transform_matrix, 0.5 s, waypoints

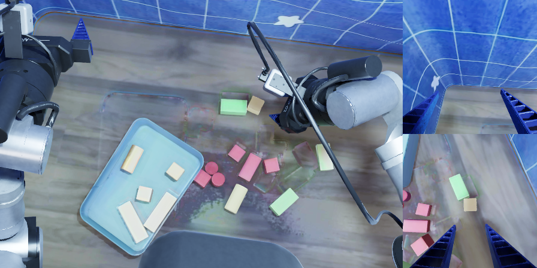R 447 -129 88, 16 47 -87, 95 -31 0, 51. L 476 302 332, 88 8 -47, 8 -100 -1, 103. Camera 147 -2 1135, 20 3 -98, 13 -99 0
right matrix: 0.267 0.951 0.158 0.447 0.824 -0.310 0.474 -0.129 0.500 0.004 -0.866 0.088; gripper: 0.051
left matrix: 0.473 0.082 0.877 0.476 0.033 -0.997 0.075 0.302 0.881 -0.006 -0.474 0.332; gripper: 0.103

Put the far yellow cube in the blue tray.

right matrix: 0.267 0.950 0.160 0.459 0.823 -0.311 0.475 -0.096 0.501 0.005 -0.865 0.027; gripper: 0.050
